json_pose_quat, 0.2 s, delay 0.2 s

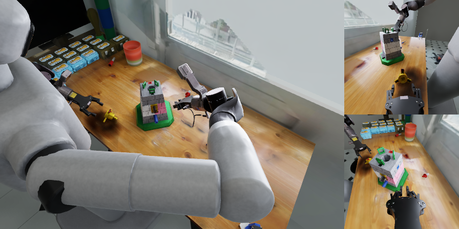R 459 -100 148, 13 75 -65, 99 -17 0, 14. L 216 222 51, 41 -78 -47, -88 -47 0, 65. Camera 49 -447 735, 45 43 -78, 69 -73 0
{"right": {"position": [0.459, -0.100, 0.148], "rotation": [0.270, -0.694, -0.585, -0.321], "gripper": 0.014}, "left": {"position": [0.216, 0.222, 0.051], "rotation": [0.266, 0.735, -0.441, 0.442], "gripper": 0.065}}

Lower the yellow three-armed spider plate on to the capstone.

{"right": {"rotation": [0.270, -0.693, -0.586, -0.321], "gripper": 0.015}, "left": {"position": [0.219, 0.213, 0.044], "rotation": [0.267, 0.735, -0.442, 0.439]}}
